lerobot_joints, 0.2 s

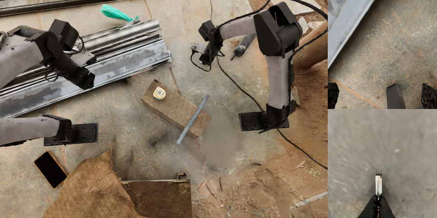R joints 26 139 83 -34 -1 -29, 362 -231 13, -1 1 -100, 82 -58 -1, 4. L joints -19 77 52 -64 1 14, 197 340 217, -1 -2 -100, -56 -83 2, 83. Camera -88 65 828, 24 -6 -97, -8 -100 4
{"right_j1.pos": 26.1, "right_j2.pos": 138.9, "right_j3.pos": 82.7, "right_j4.pos": -33.8, "right_j5.pos": -0.9, "right_j6.pos": -29.2, "right_grip.pos": 4, "left_j1.pos": -19.1, "left_j2.pos": 77.5, "left_j3.pos": 52.1, "left_j4.pos": -64.4, "left_j5.pos": 0.9, "left_j6.pos": 14.3, "left_grip.pos": 89}

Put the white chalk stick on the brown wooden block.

{"right_j1.pos": 26.2, "right_j2.pos": 136.5, "right_j3.pos": 82.7, "right_j4.pos": -36.0, "right_j5.pos": -0.8, "right_j6.pos": -29.6, "right_grip.pos": 0, "left_j1.pos": -19.1, "left_j2.pos": 77.5, "left_j3.pos": 52.0, "left_j4.pos": -64.4, "left_j5.pos": 0.9, "left_j6.pos": 14.3, "left_grip.pos": 90}
